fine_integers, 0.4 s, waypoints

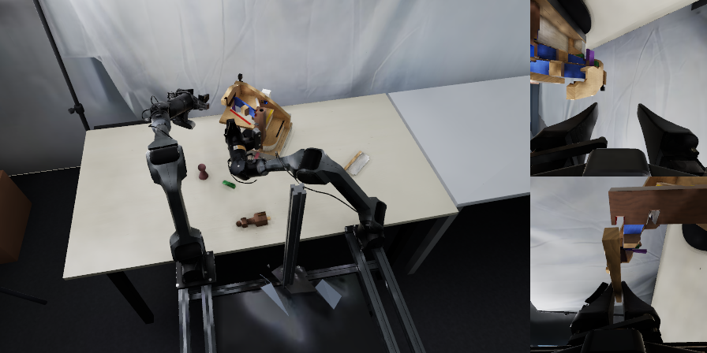R 436 104 222, 100 3 3, 4 -3 -100, 10. L 558 205 270, 76 -57 -32, 60 80 -1, 61. Camera -560 166 1146, 62 -12 -78, -18 -98 0
43603,10411,22242,-12243,11417,-12269,978,55840,20457,27006,5930,18239,-4468,6059

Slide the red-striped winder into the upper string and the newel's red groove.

45754,10663,21712,-12129,11890,-11988,0,56080,20681,26839,5815,18272,-4564,5974
